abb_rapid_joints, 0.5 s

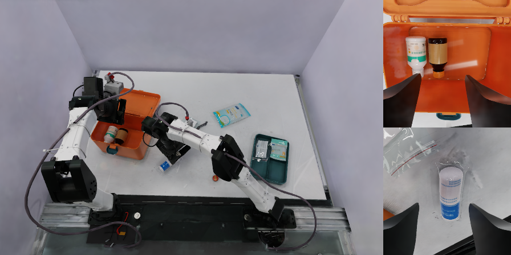R joints 59 140 131 -85 9 108, 238 98 56, 10 -14 -98, -75 -66 2, 61. L joints 5 86 78 -51 9 14, 347 318 178, 52 -10 -85, -19 -98 0, 56. Camera -165 0 978, 51 1 -86, 2 -100 0
T_ROB_R: MoveAbsJ [59.2,140.3,131.3,-84.8,8.9,107.6], vmax, fine, tool0;
T_ROB_R: g_MoveTo 60.8;
T_ROB_L: MoveAbsJ [5.3,86.2,77.8,-51.1,8.9,13.8], vmax, fine, tool0;
T_ROB_L: g_MoveTo 55.9;

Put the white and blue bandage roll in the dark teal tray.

T_ROB_R: MoveAbsJ [61.3,139.3,129.6,-84.4,8.9,109.7], vmax, fine, tool0;
T_ROB_R: g_MoveTo 60.0;
T_ROB_L: g_MoveTo 55.8;
